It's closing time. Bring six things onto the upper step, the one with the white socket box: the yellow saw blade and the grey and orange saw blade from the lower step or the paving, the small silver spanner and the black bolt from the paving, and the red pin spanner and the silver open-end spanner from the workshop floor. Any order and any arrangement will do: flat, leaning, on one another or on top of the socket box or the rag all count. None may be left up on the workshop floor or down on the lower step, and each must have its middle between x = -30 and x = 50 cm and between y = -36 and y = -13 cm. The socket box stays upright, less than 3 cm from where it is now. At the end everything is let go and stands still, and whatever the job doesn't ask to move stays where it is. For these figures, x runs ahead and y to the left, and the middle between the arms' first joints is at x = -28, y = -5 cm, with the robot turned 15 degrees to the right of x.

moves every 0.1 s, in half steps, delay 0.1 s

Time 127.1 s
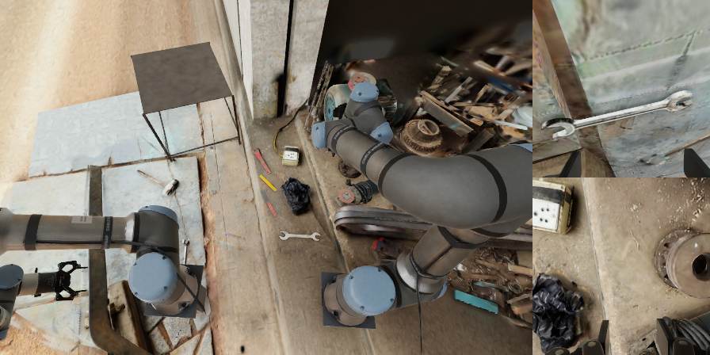C560 R578723404500600500600500507045 L323805300562575524490478597087

L478522472541550557500
L478516470540554562500
L476512471538558564500
L478504468534562566500
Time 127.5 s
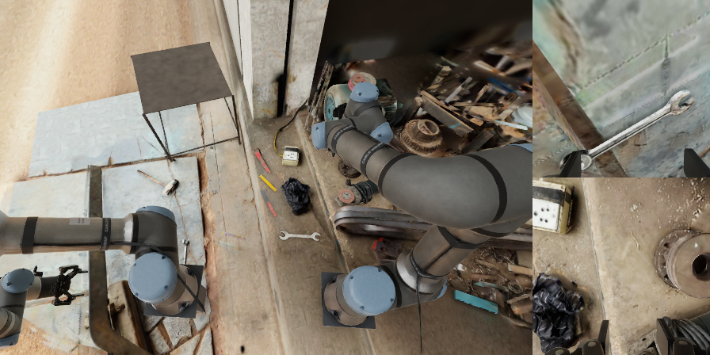C560 R578723404500600500600500507045 L321808297548584526517462591087

L478498468530566567500
L478492466526568567500
L480486466522570566500
L482480466516570565500
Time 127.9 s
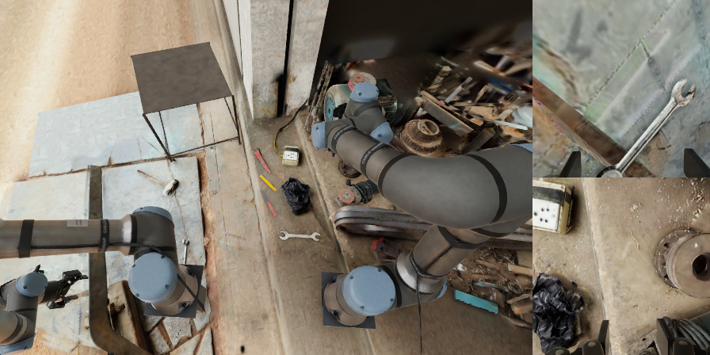C560 R578723404500600500600500507045 L318808293530592527551461576087

L484474468512570563500
L484468470507568560500
L486466471505564556500
L489464475500560552500
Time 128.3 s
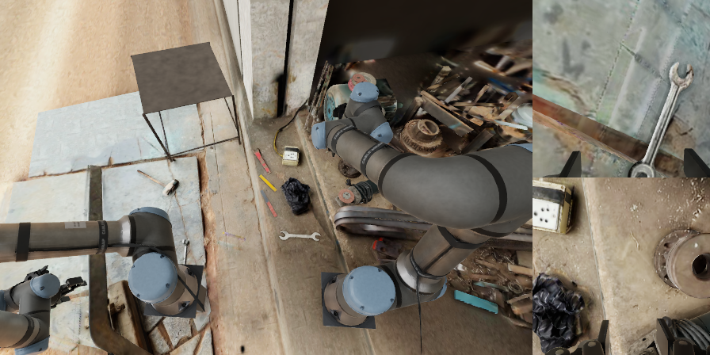C560 R578723404500600500600500507045 L316805289513596525579475556087

L491464477498554547500
L494466481497548541500
L496470482496540535500
L496474486495532527500
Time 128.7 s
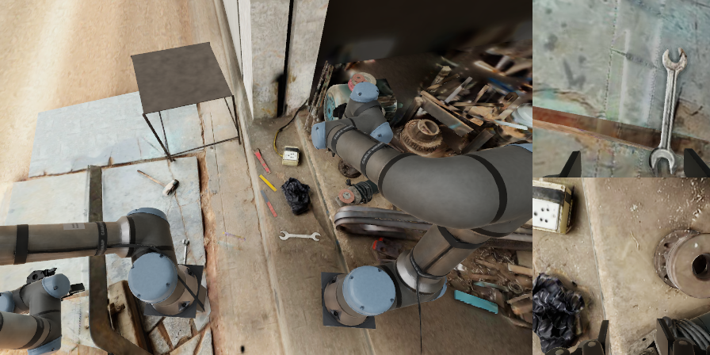C560 R578723404500600500600500507045 L315801286500597523593491537087

L499480490496524519500
L499486494497516512500
L500492498499508506500
L500496500500504504500
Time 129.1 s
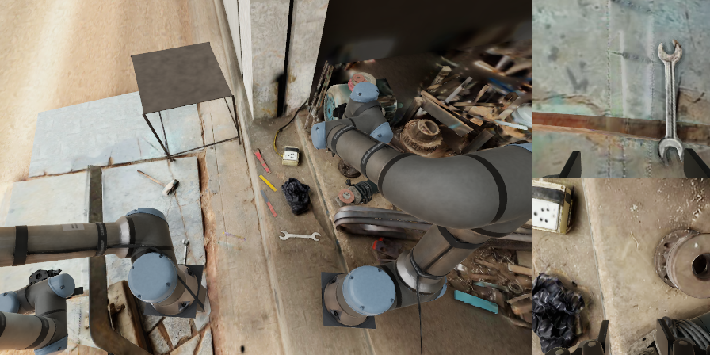C560 R578723404500600500600500507045 L314799285495597522596499528087

hold
hold
hold
hold
